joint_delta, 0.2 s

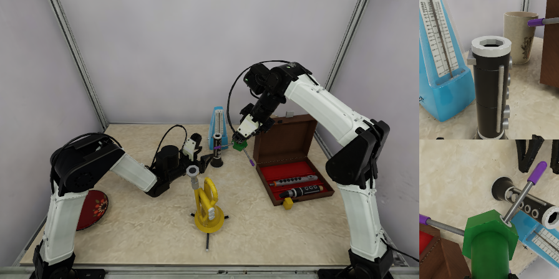R joints 34 123 140 -86 -7 -108, 377 -121 232, 21 29 -93, 56 75 36, 26. L joints -42 122 56 60 2 -1, 408 23 109, 71 -69 -11, -70 -72 2, 56. Camera -170 7 659, 77 0 -64, 0 -100 0

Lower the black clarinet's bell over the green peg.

R528512445462537504490 L507536505595527506501
